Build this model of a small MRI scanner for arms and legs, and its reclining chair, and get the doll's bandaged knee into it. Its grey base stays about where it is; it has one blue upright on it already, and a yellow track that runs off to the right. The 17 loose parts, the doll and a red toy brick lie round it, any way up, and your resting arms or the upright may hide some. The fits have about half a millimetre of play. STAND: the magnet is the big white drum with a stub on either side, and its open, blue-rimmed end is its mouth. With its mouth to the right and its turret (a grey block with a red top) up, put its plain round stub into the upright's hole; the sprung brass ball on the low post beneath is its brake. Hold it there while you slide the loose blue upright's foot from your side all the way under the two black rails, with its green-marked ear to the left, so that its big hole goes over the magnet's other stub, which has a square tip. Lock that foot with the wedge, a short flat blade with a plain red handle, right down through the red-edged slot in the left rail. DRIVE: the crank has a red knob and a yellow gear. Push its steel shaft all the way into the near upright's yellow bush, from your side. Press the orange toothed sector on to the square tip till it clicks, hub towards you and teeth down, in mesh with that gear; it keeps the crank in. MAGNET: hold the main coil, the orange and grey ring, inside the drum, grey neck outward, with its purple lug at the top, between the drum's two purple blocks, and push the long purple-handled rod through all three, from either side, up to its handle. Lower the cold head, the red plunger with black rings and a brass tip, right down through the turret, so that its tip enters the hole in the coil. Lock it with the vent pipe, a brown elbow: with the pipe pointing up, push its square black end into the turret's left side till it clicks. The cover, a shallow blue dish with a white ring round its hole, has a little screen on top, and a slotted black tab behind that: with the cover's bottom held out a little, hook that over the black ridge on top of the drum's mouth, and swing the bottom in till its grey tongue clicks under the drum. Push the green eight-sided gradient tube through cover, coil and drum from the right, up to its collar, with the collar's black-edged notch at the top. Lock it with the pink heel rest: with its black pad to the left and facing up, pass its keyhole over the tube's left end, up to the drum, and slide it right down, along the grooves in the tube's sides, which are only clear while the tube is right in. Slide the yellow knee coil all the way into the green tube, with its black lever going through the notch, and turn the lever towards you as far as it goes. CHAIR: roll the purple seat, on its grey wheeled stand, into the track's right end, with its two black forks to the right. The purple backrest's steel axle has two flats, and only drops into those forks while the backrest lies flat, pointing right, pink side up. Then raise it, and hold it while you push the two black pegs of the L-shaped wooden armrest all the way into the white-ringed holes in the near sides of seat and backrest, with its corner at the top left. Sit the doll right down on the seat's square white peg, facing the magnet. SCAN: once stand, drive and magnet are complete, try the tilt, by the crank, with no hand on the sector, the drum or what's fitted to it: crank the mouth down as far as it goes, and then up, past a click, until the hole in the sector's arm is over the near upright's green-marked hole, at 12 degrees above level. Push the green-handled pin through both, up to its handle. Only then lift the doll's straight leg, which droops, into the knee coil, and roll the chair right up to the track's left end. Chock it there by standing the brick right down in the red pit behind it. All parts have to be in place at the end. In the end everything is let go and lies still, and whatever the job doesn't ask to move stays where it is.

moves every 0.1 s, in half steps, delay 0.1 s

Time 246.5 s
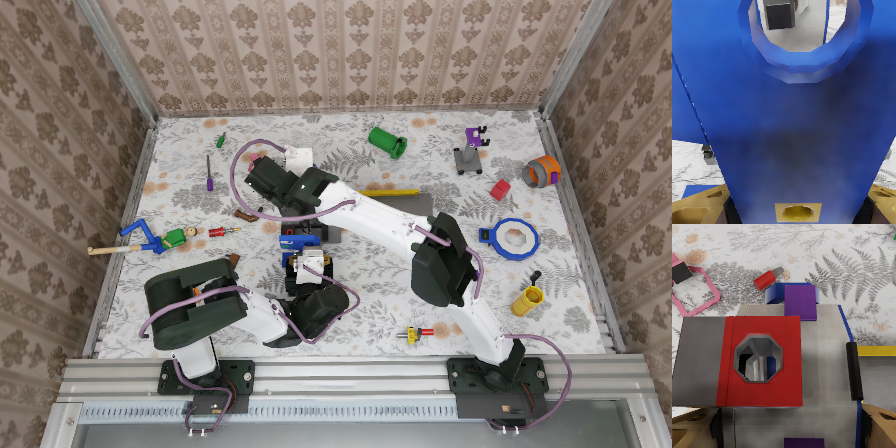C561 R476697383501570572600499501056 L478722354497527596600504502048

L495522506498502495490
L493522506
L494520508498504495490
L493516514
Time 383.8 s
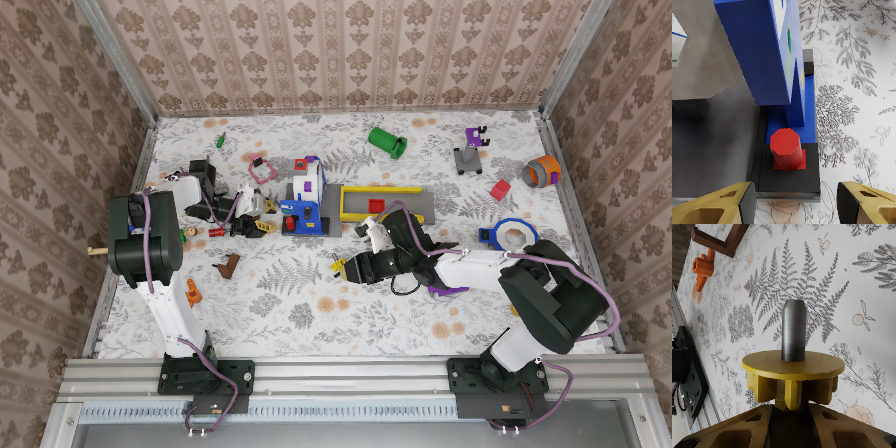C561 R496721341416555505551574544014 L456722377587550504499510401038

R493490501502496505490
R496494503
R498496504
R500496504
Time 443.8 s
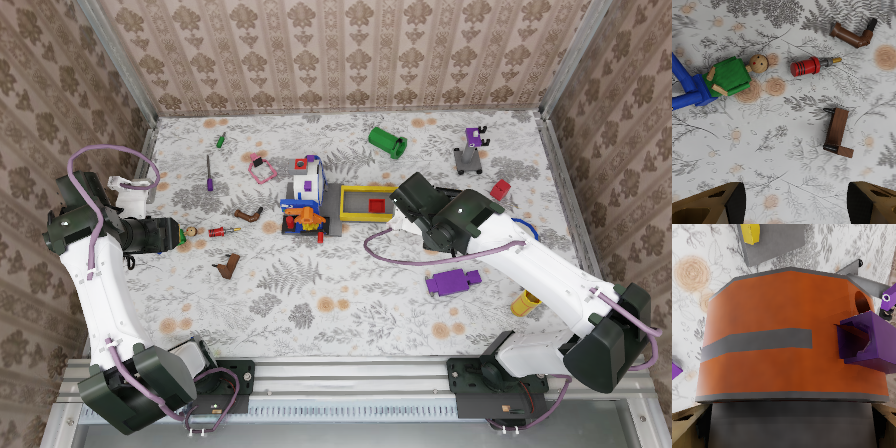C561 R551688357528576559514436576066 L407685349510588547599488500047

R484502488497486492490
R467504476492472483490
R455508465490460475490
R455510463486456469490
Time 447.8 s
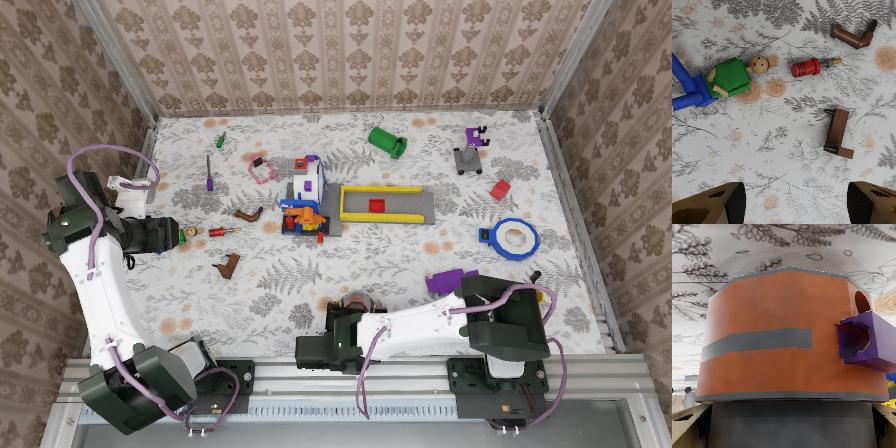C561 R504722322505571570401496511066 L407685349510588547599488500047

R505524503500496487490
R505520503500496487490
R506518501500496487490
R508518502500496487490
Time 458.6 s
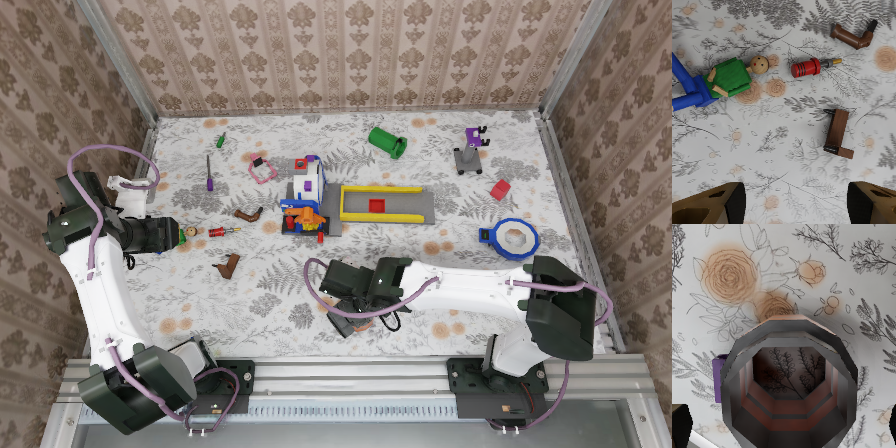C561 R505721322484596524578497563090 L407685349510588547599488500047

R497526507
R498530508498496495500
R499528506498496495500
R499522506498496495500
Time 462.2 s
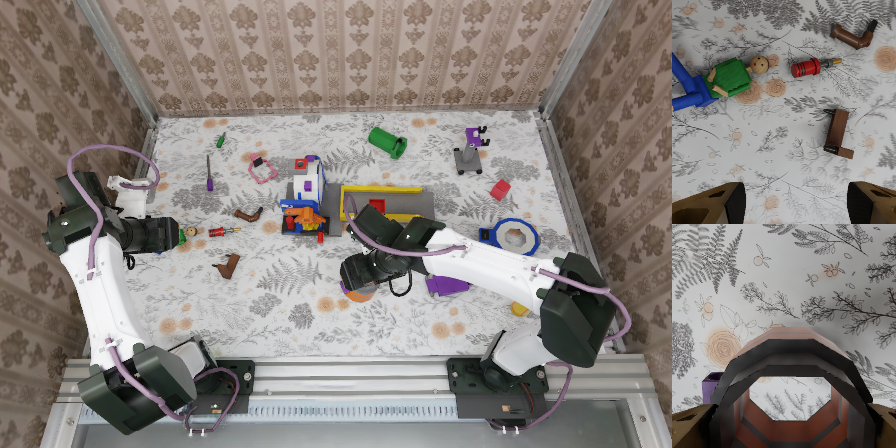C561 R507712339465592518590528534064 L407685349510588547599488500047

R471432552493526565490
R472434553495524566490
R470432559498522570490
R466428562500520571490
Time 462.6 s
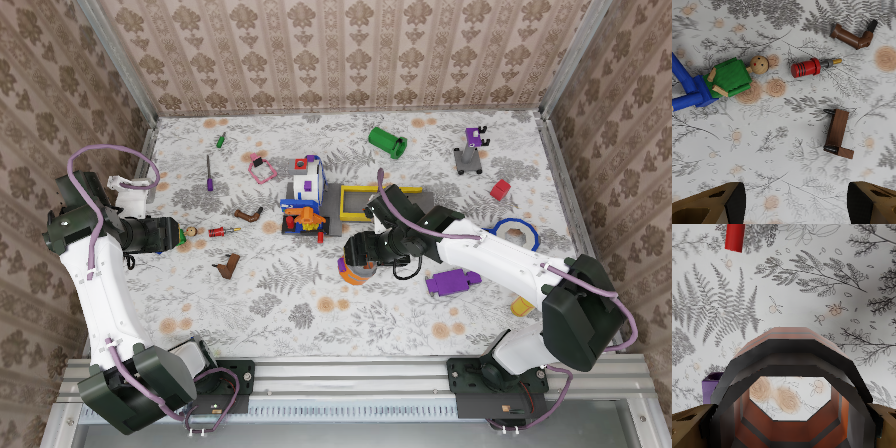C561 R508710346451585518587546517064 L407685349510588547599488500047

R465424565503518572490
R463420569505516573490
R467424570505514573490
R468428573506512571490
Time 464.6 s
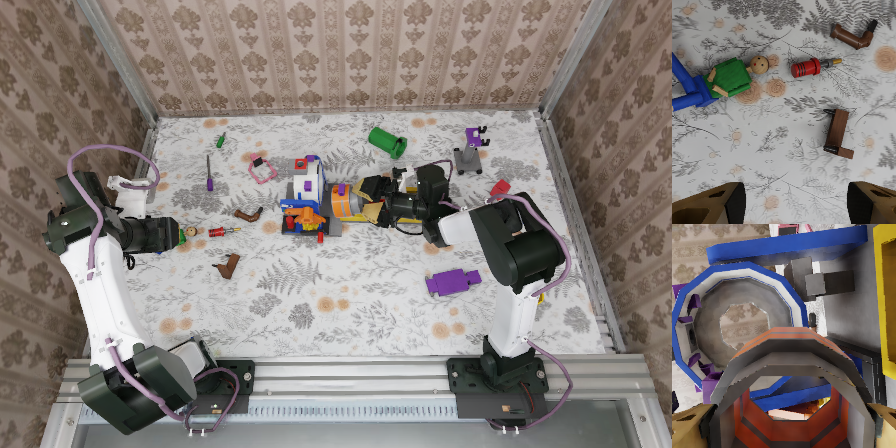C561 R504713385408523533519597486064 L407685349510588547599488500047

R493434534532492526490
R494436532531492524490
R495440529531492524490
R494444526530492521490
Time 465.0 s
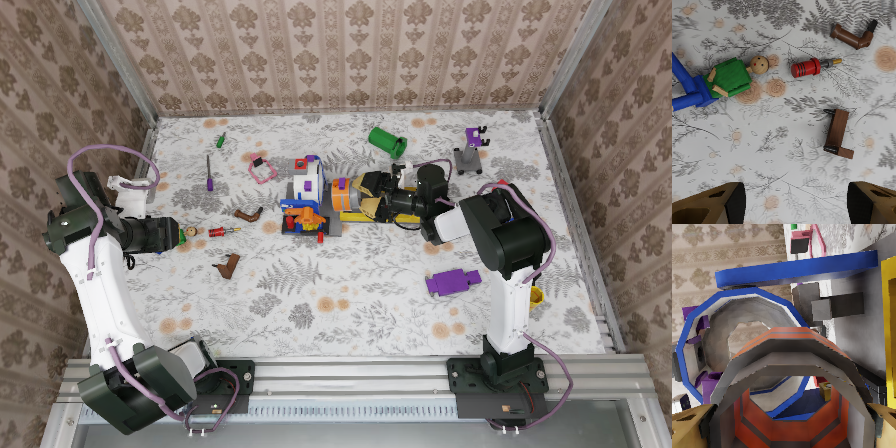C561 R504714390407516533512599488064 L407685349510588547599488500047

R487442518529492518490
R480438510528492516490
R476432504527492513490
R473434501525492512490
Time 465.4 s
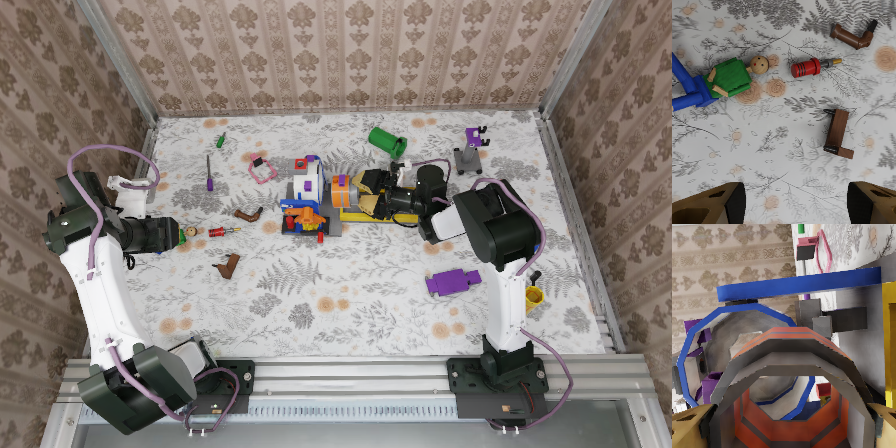C561 R503715393407512534509599489064 L407685349510588547599488500047

R476440500523492511490
R472442498523492511490
R472444502524494509490
R472444502524496509490
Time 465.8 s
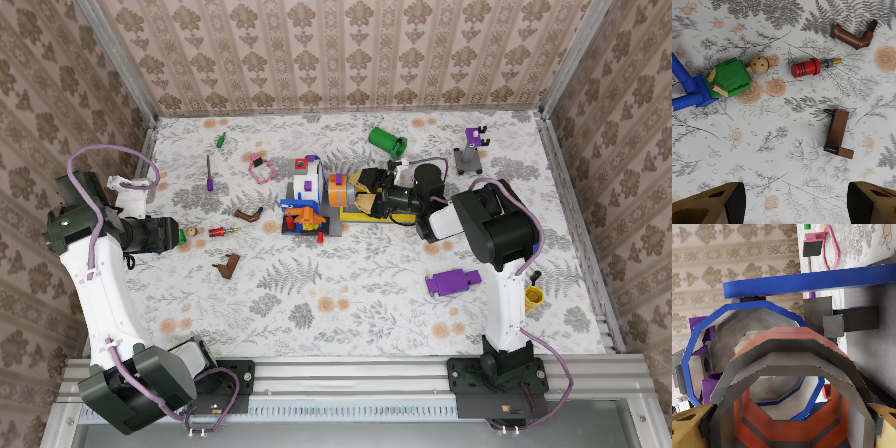C561 R501714392406511532508599490064 L407685349510588547599488500047

R479446503524496509490
R485448504522496510490
R488448507522498510490
R489446508522498510490
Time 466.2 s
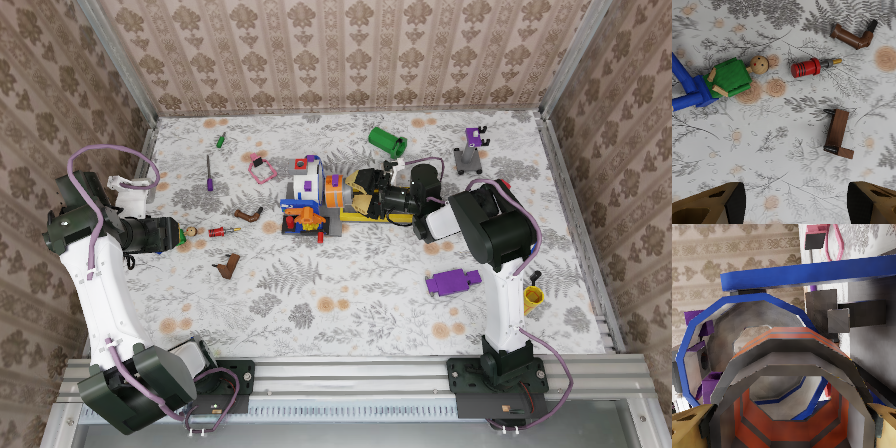C561 R499714392405510531508599491064 L407685349510588547599488500047

R490444506524498509490
R490444506524498509490
R491448505523498508490
R493458501516498508490
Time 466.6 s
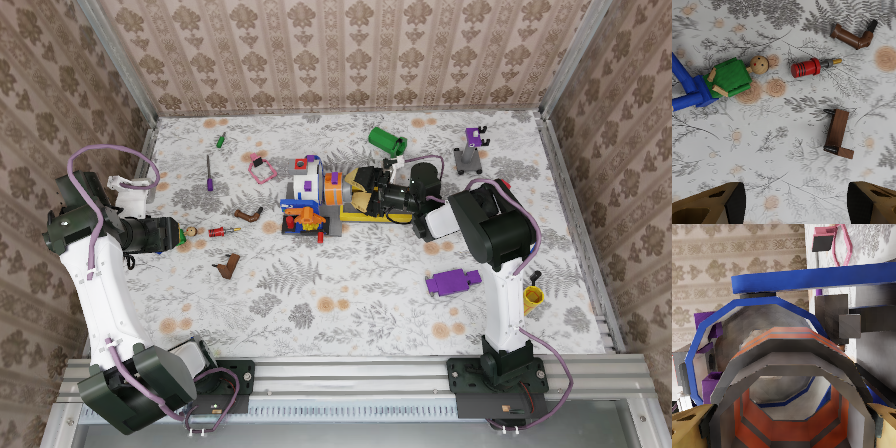C561 R499712393405508531506600494064 L407685349510588547599488500047

R496470498513498506490
R498478499507500503490
R500486500
R500490500
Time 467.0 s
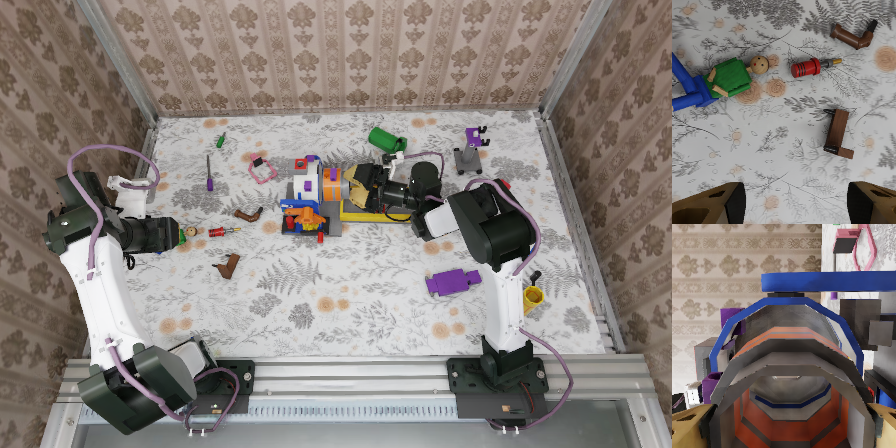C561 R498708393405504531504600500064 L407685349510588547599488500047

R500492500
R500492500
R500492500
R500492500
R500492500
R500492500
R500492500
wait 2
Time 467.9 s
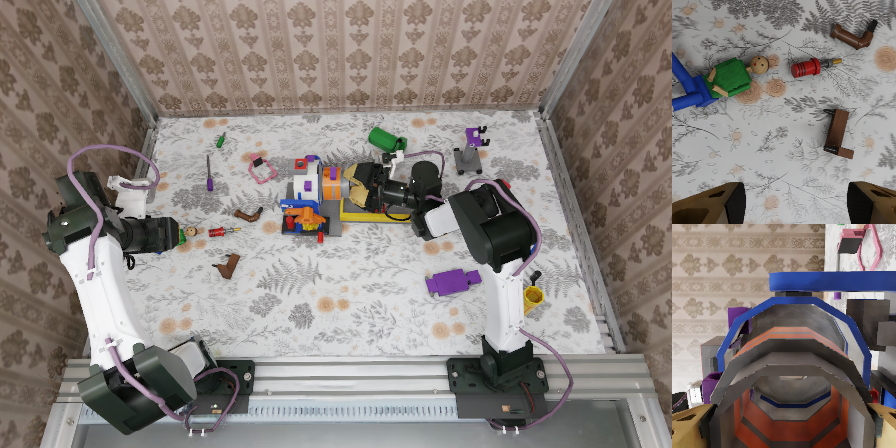C561 R498707393405503531504600501064 L407685349510588547599488500047

R500504500
R500506500
R500506500
R500506500
R500506500
R500506500
R500506500
R496510503
R492516503
R487516505
R483518508
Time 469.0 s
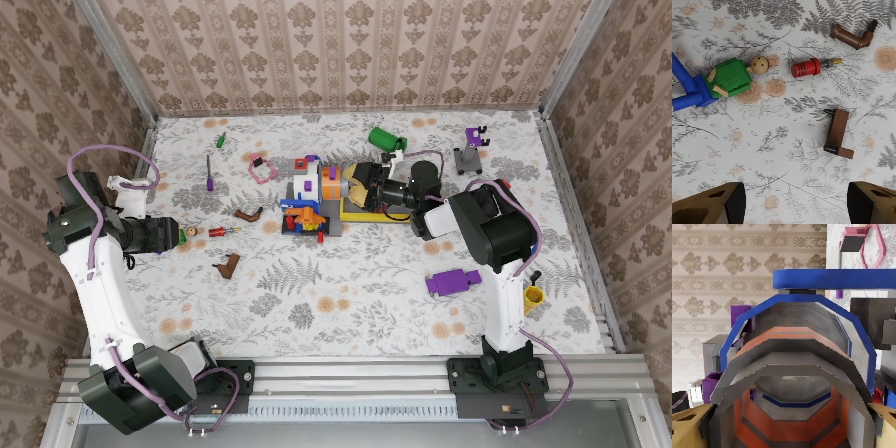C561 R497707392405503530503600501064 L407685349510588547599488500047

R482520509
R483526508
R486530507
R486532507
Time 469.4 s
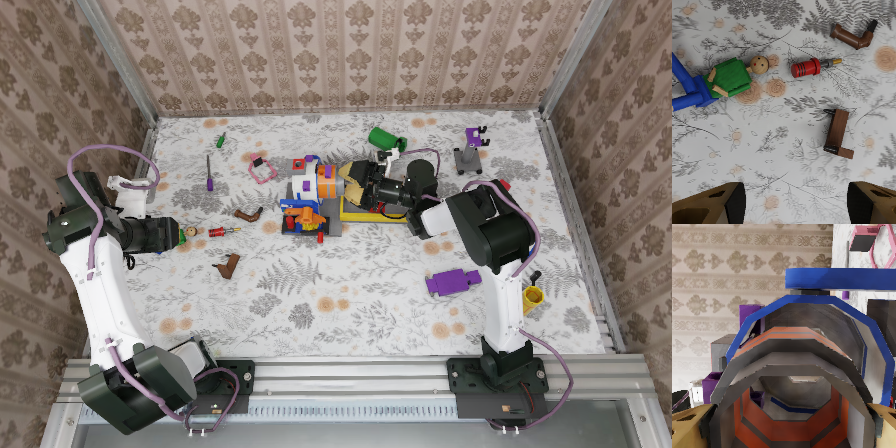C561 R495705393405502530503600503064 L407685349510588547599488500047

R484532506
R484532506
R484534506
R487536505
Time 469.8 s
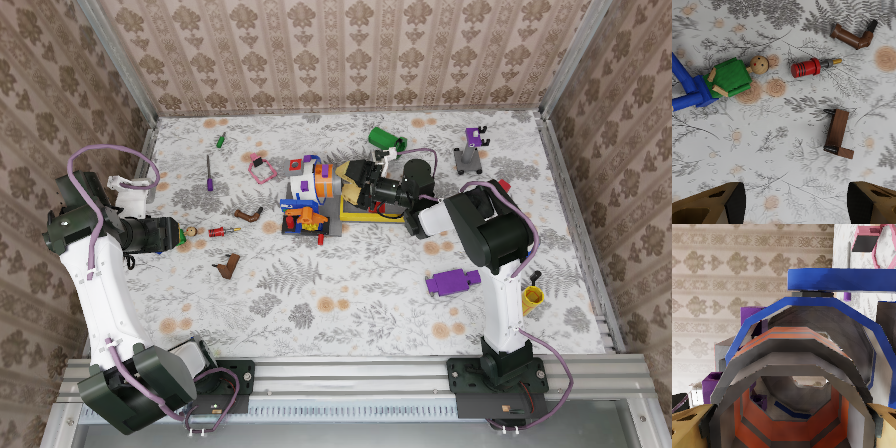C561 R493704393405502531503600503064 L407685349510588547599488500047

R491536505
R494536504495500497490
R494538504495500497490
R494538504495500497490
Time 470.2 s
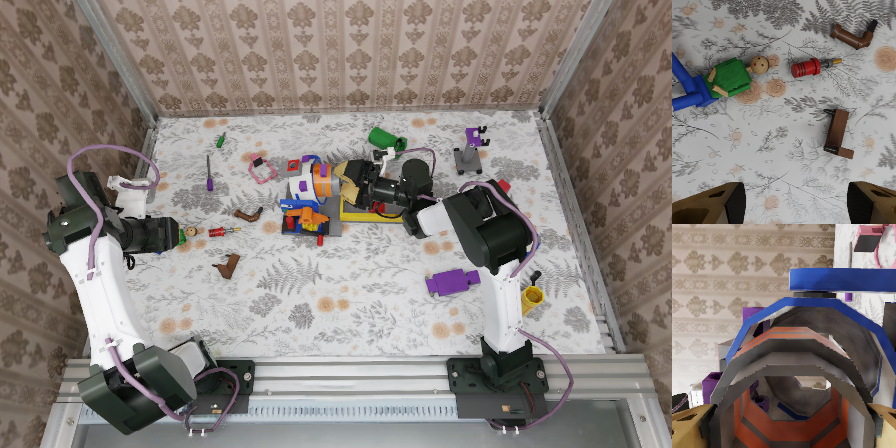C561 R492704393405502531503600503064 L407685349510588547599488500047

R494538504495500497490
R496532503
R501518503
R505502504
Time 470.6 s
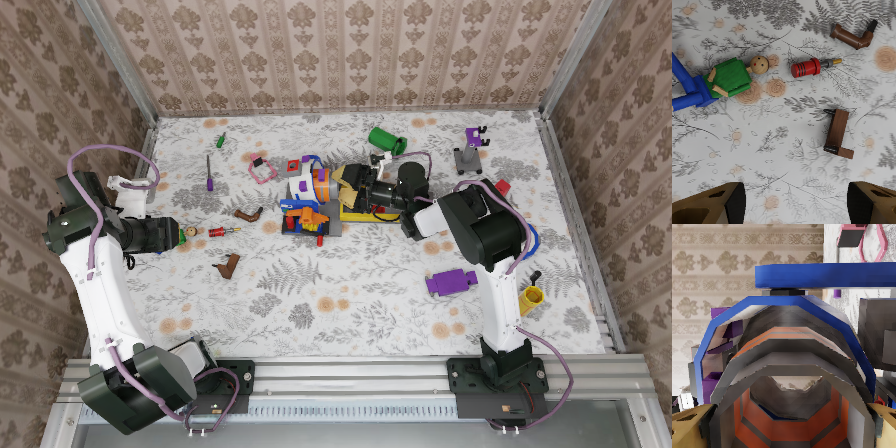C561 R491709393405504530504600500064 L407685349510588547599488500047

R505500504
R505500504
R505500503
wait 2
R498500499
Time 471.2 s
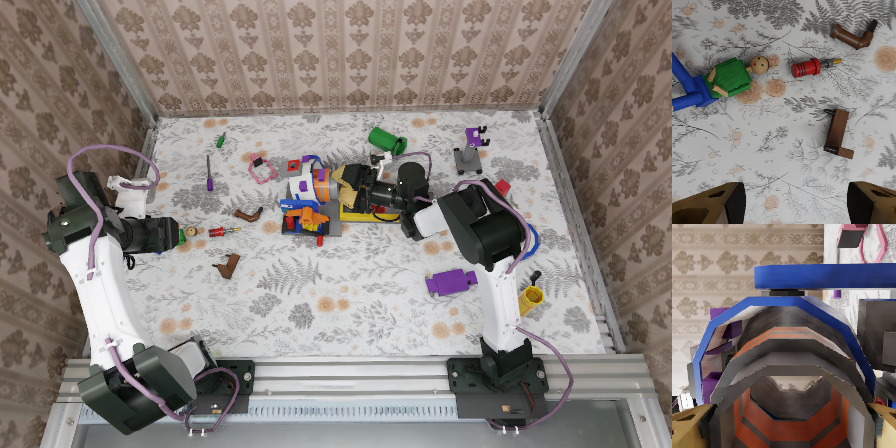C561 R491709393405504530504600500064 L407685349510588547599488500047

R497498501
R496498500
R496498500
R493498501
R493498501
R491498500
R487498498
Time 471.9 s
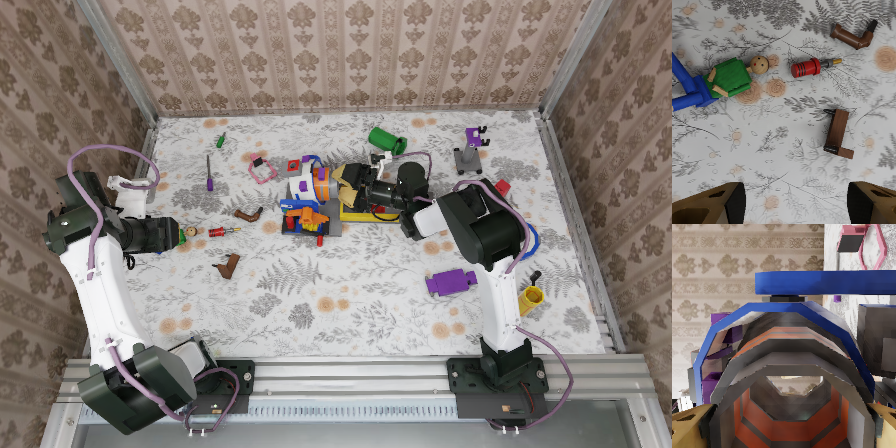C561 R491709394405503531504600501064 L407685349510588547599488500047

R488498497
R489498495
R493498497
R493498497
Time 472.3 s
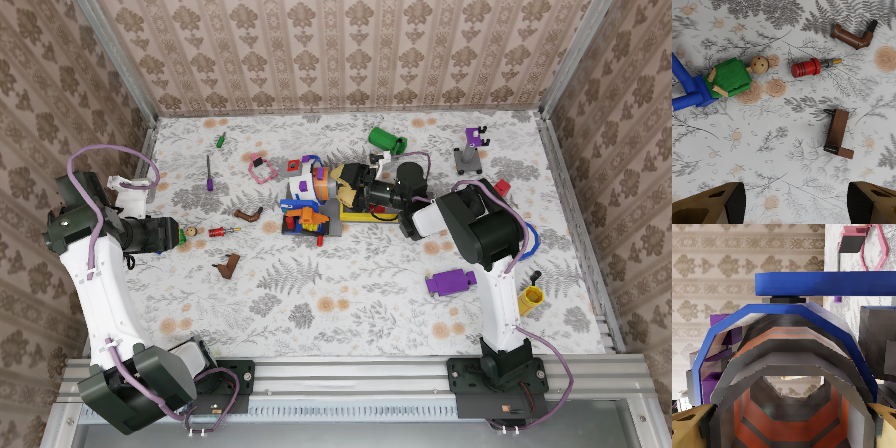C561 R490709394405503531504600501064 L407685349510588547599488500047

R493498497
R493498497
R495498497
R496500498
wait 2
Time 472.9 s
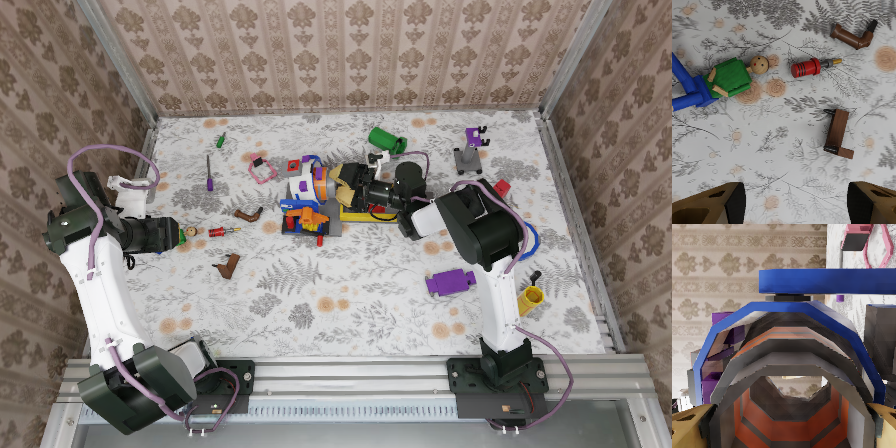C561 R490708394405503531503600501064 L407685349510588547599488501047

hold
hold
hold
hold
hold
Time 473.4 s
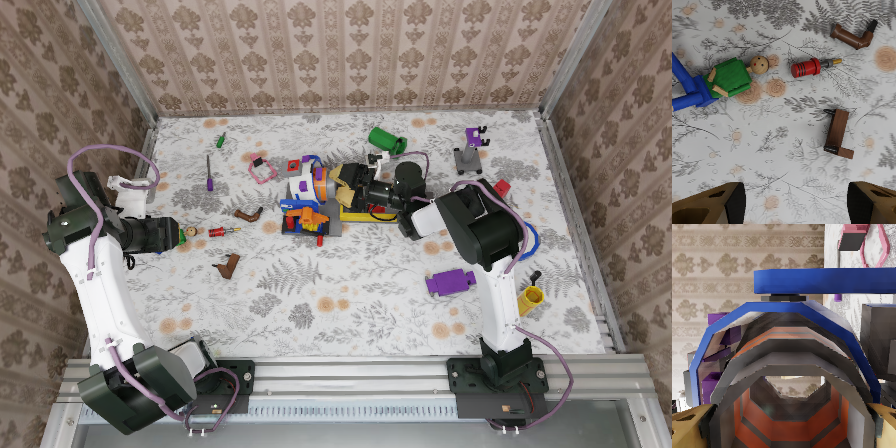C561 R490709394405504531504600500064 L407685349510588547599488501047

hold
R501496498
R503496499501500498490
R503496499500500496490
R503496499
R503496499
R503494499501500494490
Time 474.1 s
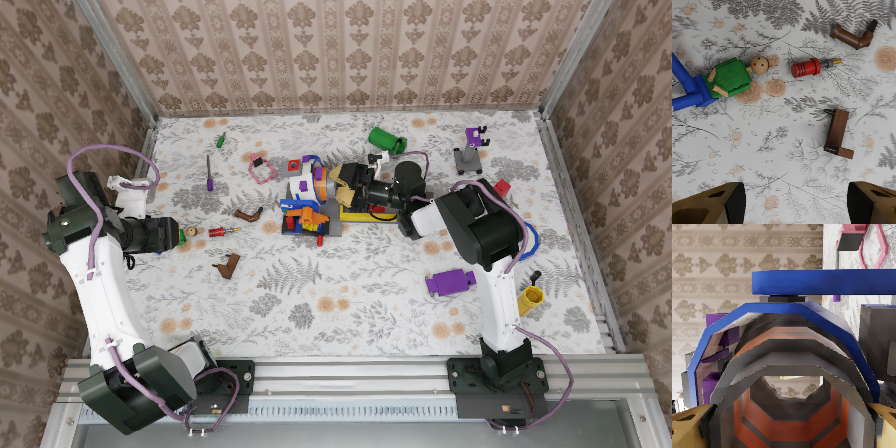C561 R490709394405504531504600500064 L407685349510588547599488501047

R504494497499500493490
R505494498499500493490
R505494498501500494490
R504494500
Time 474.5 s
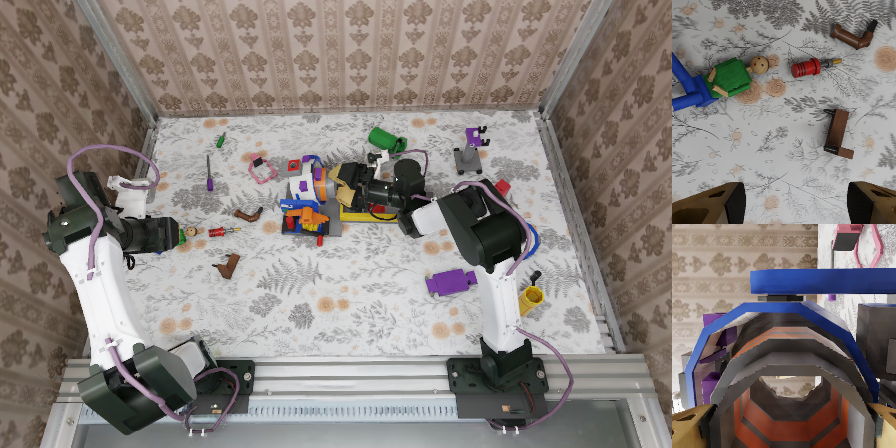C561 R490709394405508531508600500064 L407685349510588547599488501047

R503494499500500496490
R503494499
R503492499500500496490
R502492501
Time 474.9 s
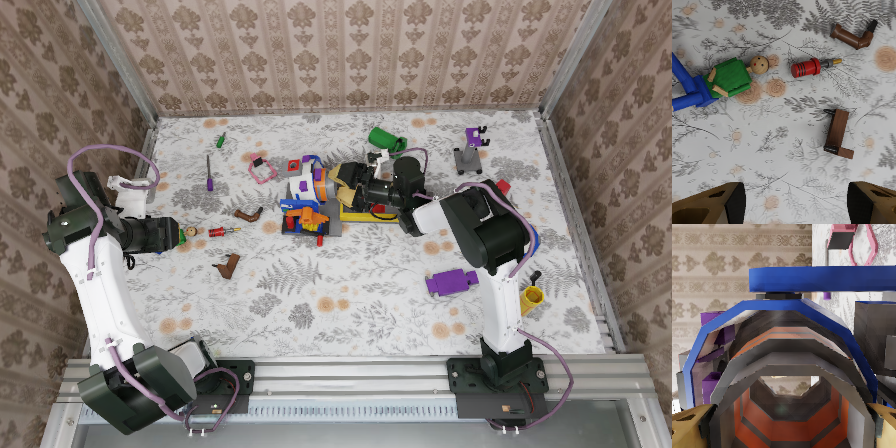C561 R490709393405510530510599499064 L407685349510588547599488501047

R500492500
R500492500504500497490
R500492500
R502492501502500496490
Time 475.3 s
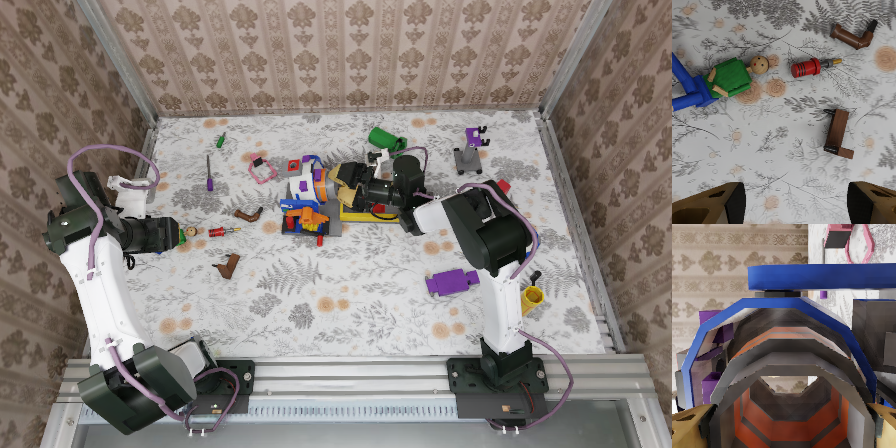C561 R490709393405512530512599499064 L407685349510588547599488501047

R501492503
R499492502502502496490
R496492500
R494490499502500496490
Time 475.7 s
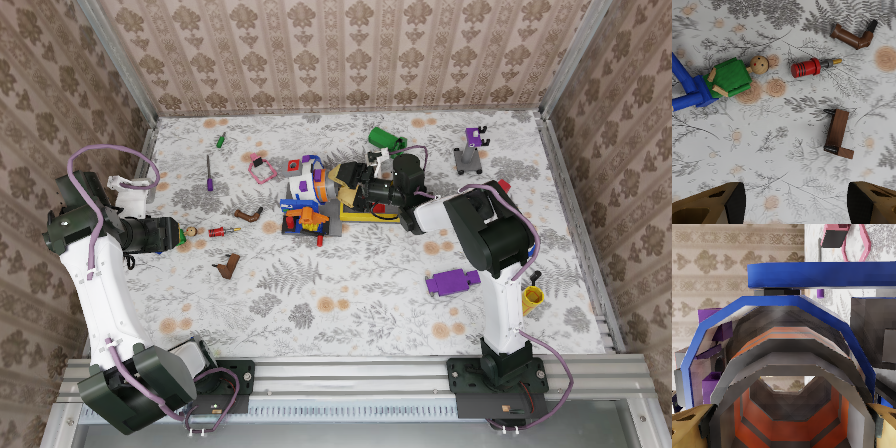C561 R490709393406514530514599499064 L407685349510588547599488501047

R497492501
R497490501
R496490503504500497490
R496490503
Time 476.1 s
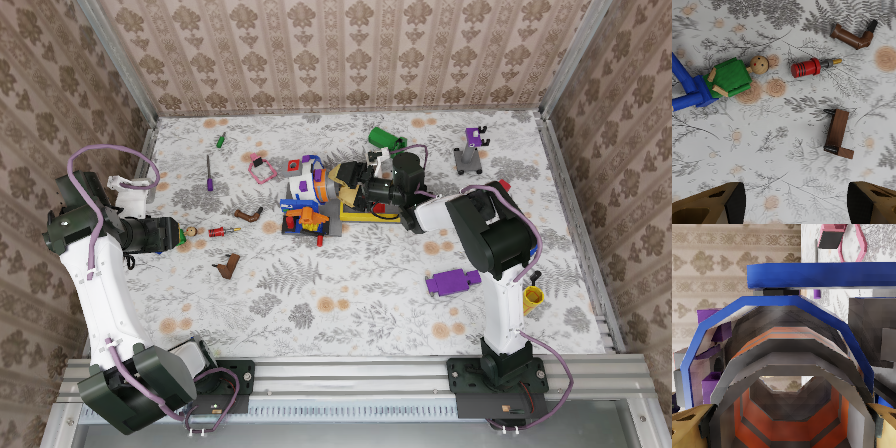C561 R490709393406515530516599499064 L407685349510588547599488501047

R496490503502500496490
R497490501
R497490501502500496490
R497490501
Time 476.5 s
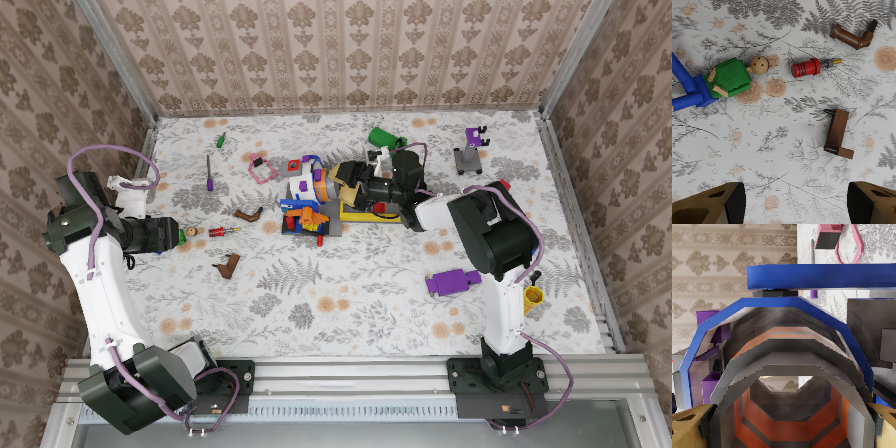C561 R490708393406518530518598498064 L407685349510588547599488501047

R497490501
R498494499
hold
hold
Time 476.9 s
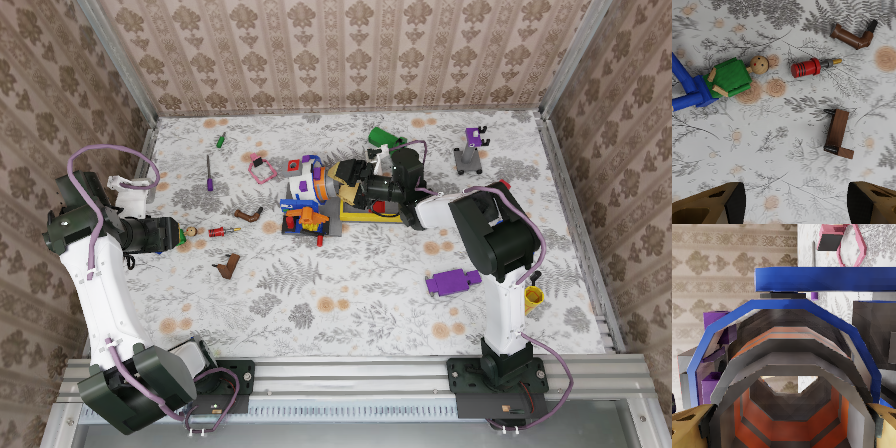C561 R490707393406518531518598499064 L407685349510588547599488501047

hold
R498498499501500498490
hold
R500496500500500496490
hold
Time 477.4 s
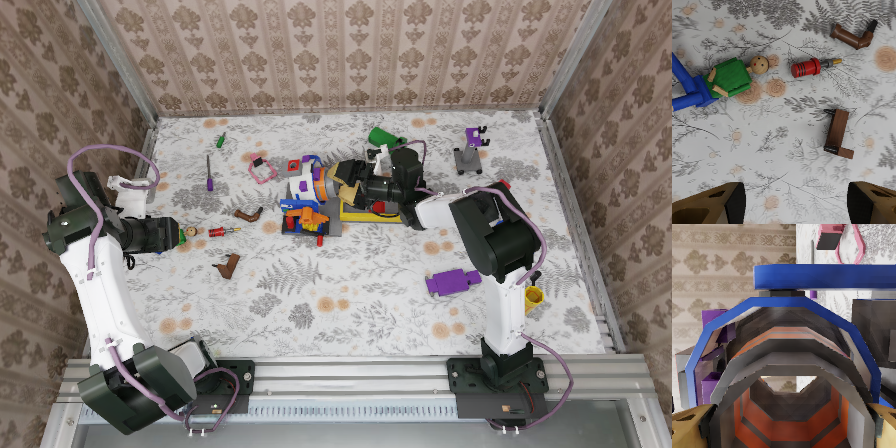C561 R490707393407519530519598499064 L407685349510588547599488501047

R502498501500500496490
R502500501
R502502501498500495490
hold
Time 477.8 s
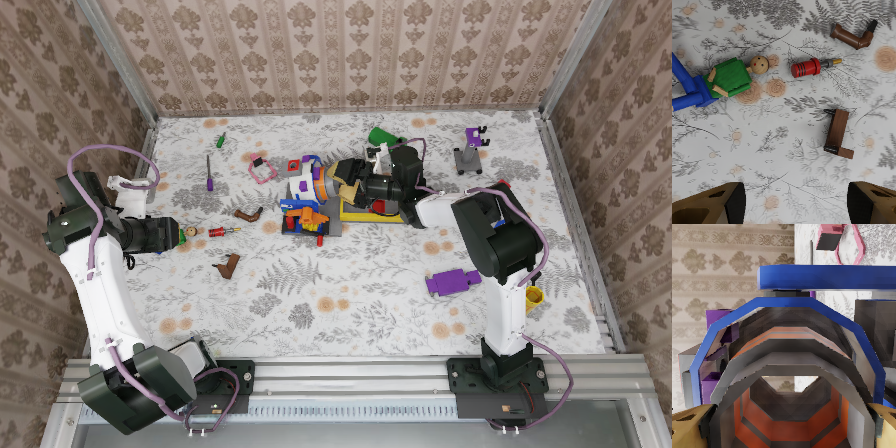C561 R490707393407520530521598499064 L407685349510588547599488501047

R502498501500500496490
R502496501502500496490
R502498501500500496490
R502498501500502496490
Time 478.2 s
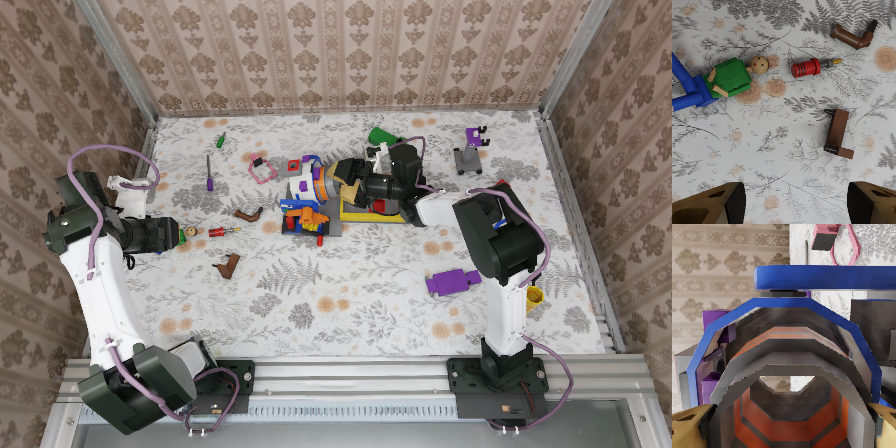C561 R490707393407522530523597499064 L407685349510588547599488501047

hold
R501498498500500496490
hold
R498500499500500496490
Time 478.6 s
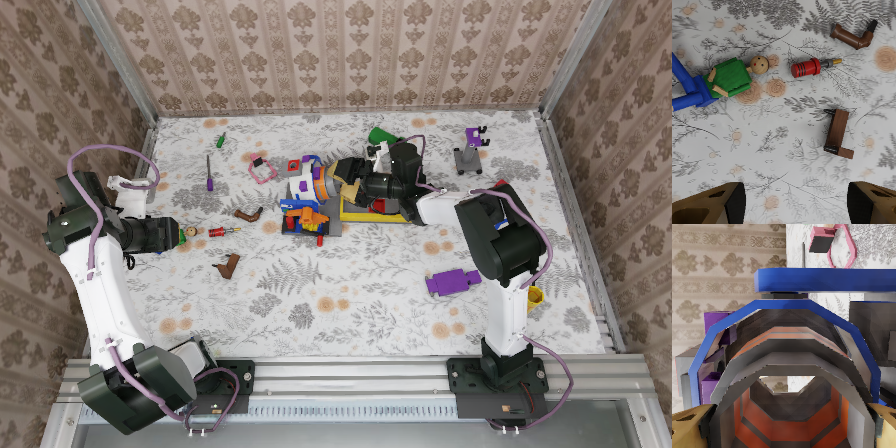C561 R491706393408524531525597499064 L407685349510588547599488501047

R498496499
R497494501
R500494504
R503498508
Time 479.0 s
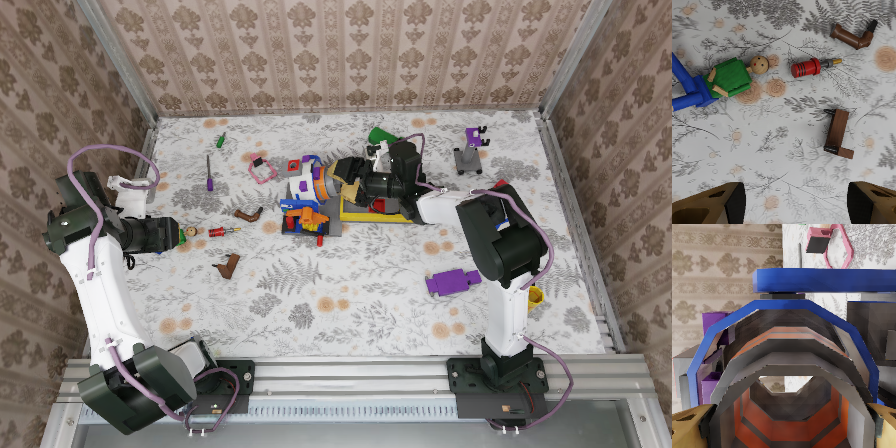C561 R491706393408526531527596499064 L407685349510588547599488501047

R504504506
R505510503
R502512496
R498512490
R498508490
R498506490
R501504494
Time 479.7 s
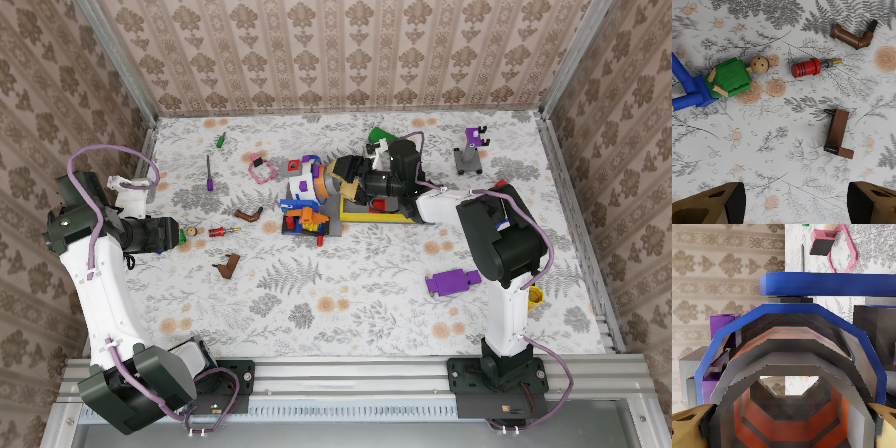C561 R490705394408525531527596500064 L407685349510588547599488501047

R504504500
R501508498
R497512496
R497512496
R497510496
R497510496
R499510497
R499510497
R499510497
R499510497
R499510497
R501510498
R501510498
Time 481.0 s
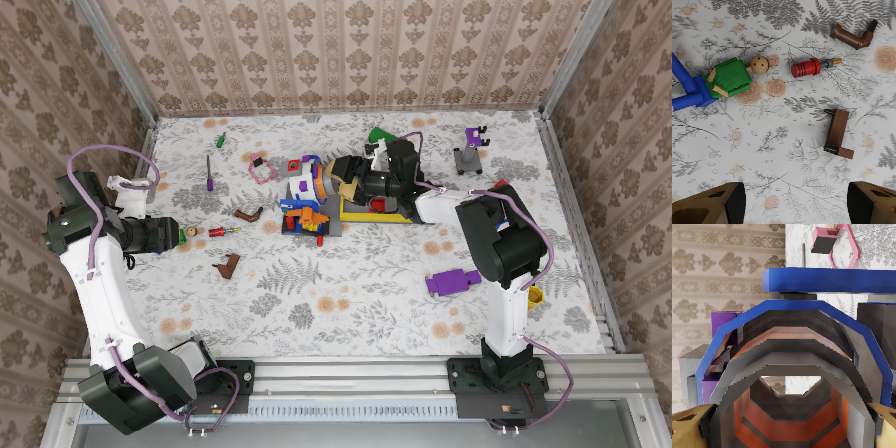C561 R489705393408525531527596500064 L407685349510588547599488501047

R501510498
R501510498
R501510498
R501510498
R501510498
R496512498
R490512498
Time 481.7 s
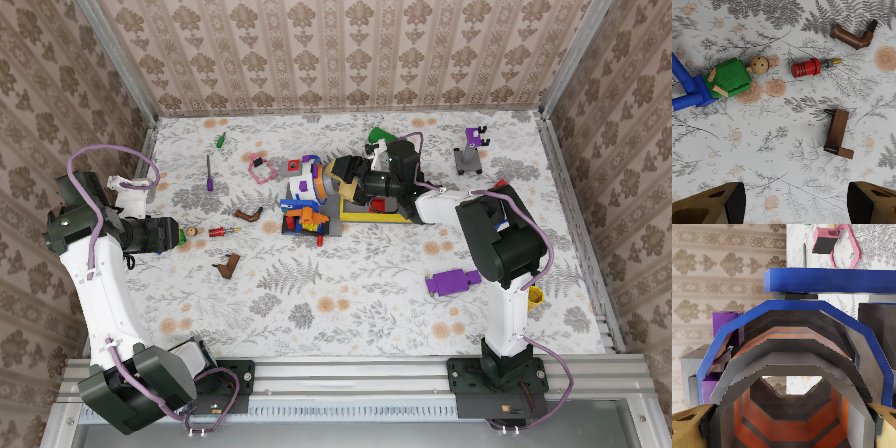C561 R489705393408525531526596500064 L407685349510588547599488501047

R485514499
R482516500
R481516502
R481514502
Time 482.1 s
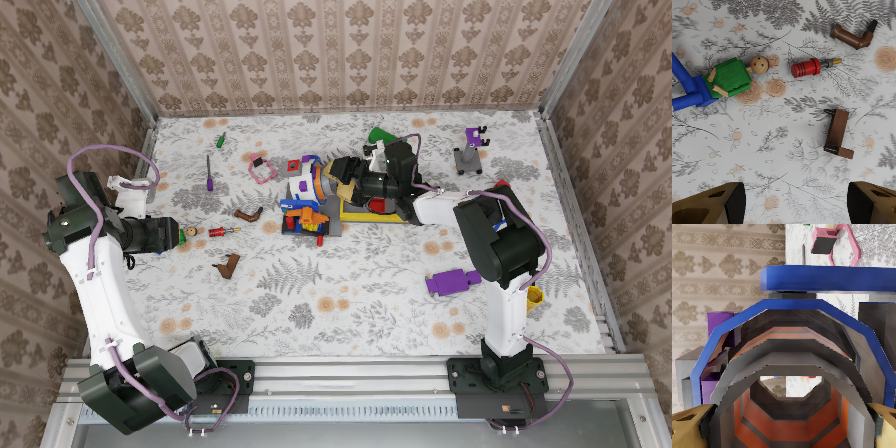C561 R488706393409525532527596500064 L407685349510588547599488501047

R483510503
R488504506
R495498511
R497496512
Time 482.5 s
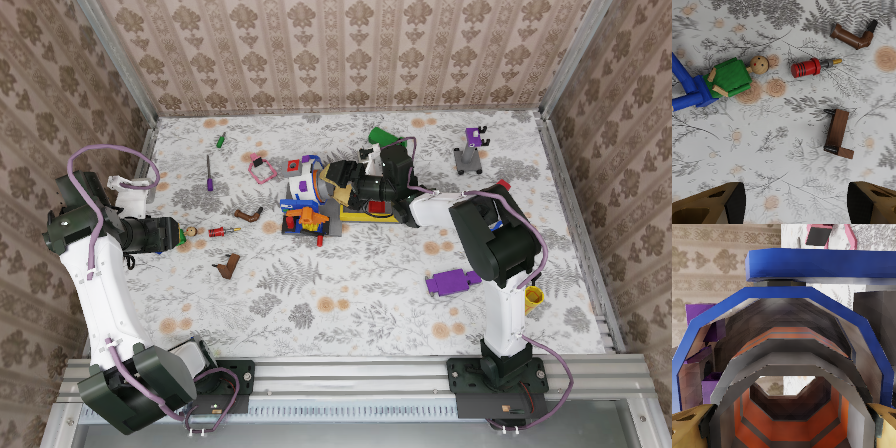C561 R486708392409526531527596499064 L407685349510588547599488501047

R497496512
R497496512
R497496512
R498494508
R500496504
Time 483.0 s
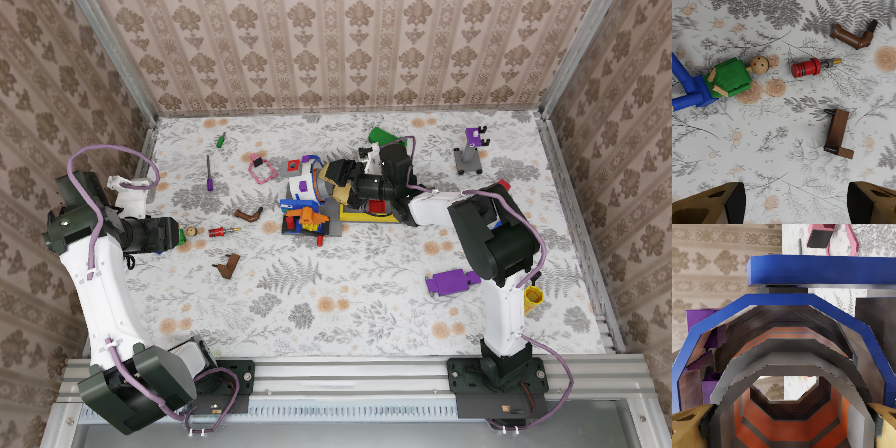C561 R486707393408526531527596499064 L407685349510588547599488501047

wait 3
R497502501
R495502502
R492500503500502500490
R490500502
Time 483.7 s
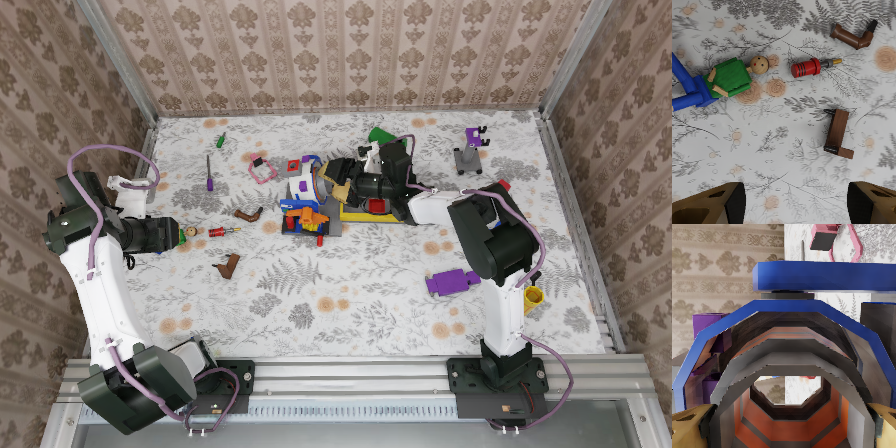C561 R486707394408525531527596500064 L407685349510588547599488501047

R491500500
R490500498
R495502497
R495502497
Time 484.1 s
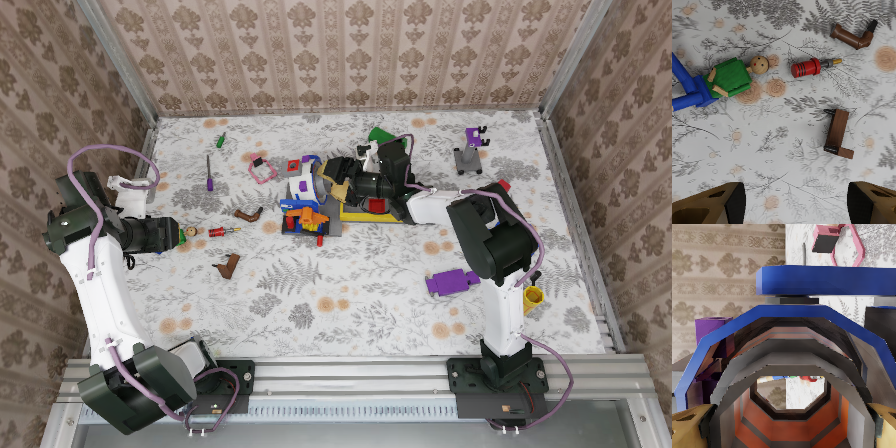C561 R485707394409525532526596500064 L407685349510588547599488501047

R495502497
R495502497
R496502498
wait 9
R498500499
R496500498
hold
hold
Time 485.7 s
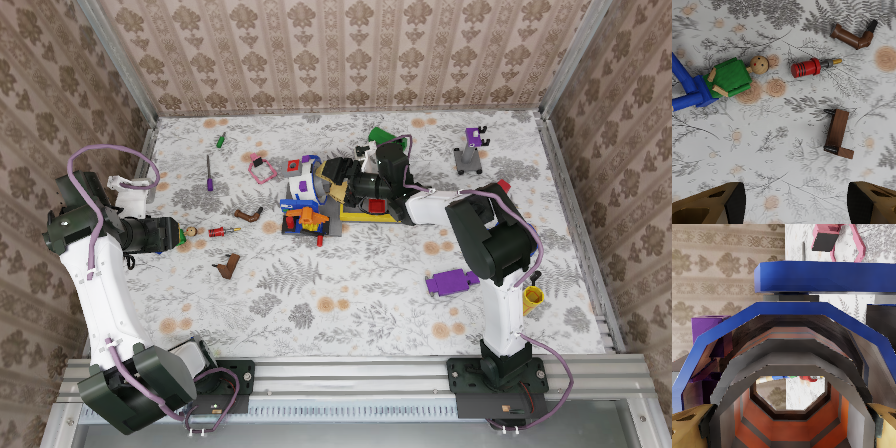C561 R484707394409525532527596500064 L407685349510588547599488501047

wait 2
L502516519501498503500
L505530540502496505500
L504546562503494508496
L499556577505490509500
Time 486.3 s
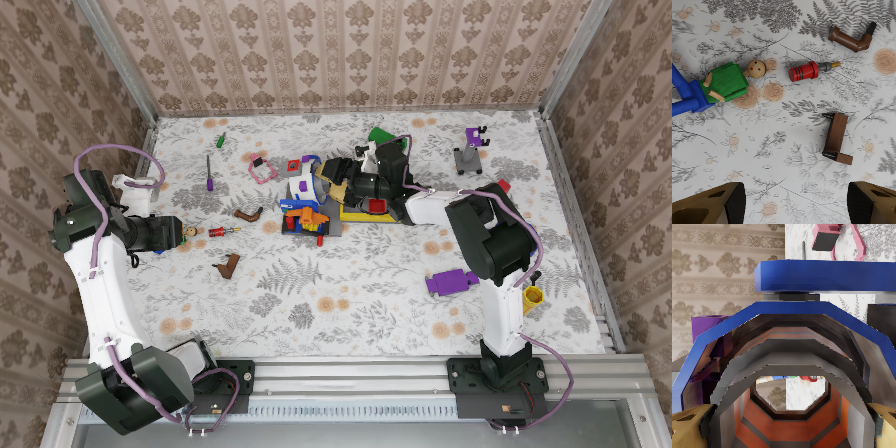C561 R484707394409525532527596500064 L408687352510588547599489499047

L488552581508486511500
L487550584512482512500
L487546589514482513500
L488548592515482514500
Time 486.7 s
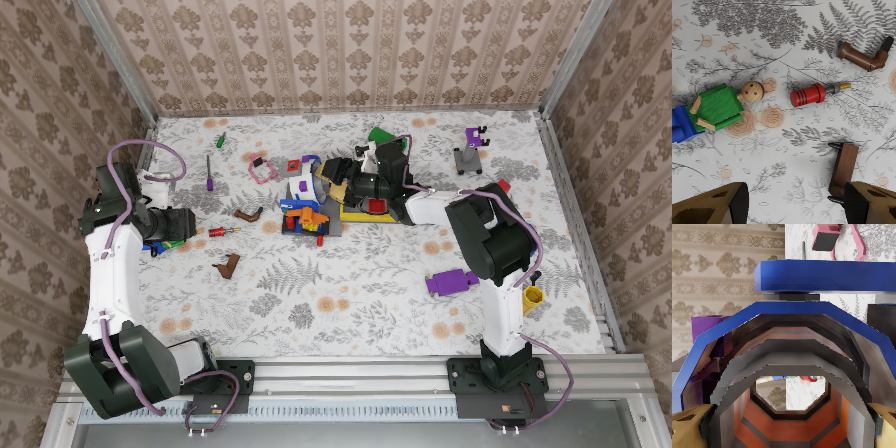C561 R484707394409525532527596500064 L410697363506588548600492502045

L487550593516482512500
L487548593519482511500
L489546594519482511500
L490544595522482510500
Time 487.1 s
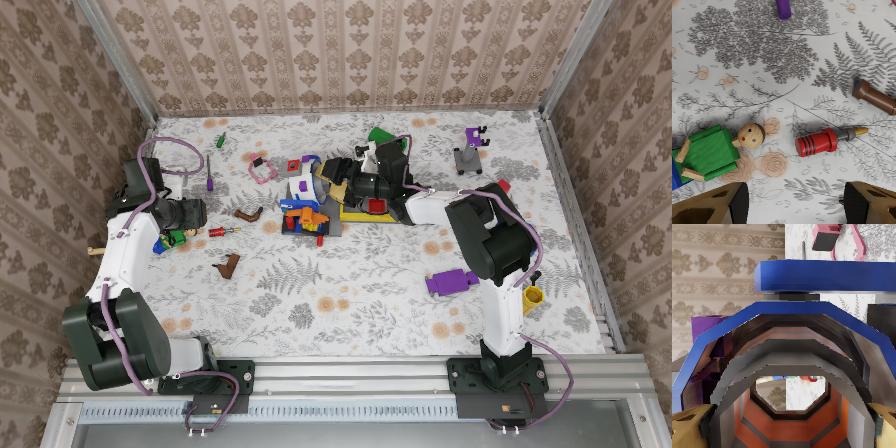C561 R484707394409525532527596500064 L410706374501586551600495506045

L490544595522482510500
L491544593523482508500
L492542591523482508500
L494538583523484507500
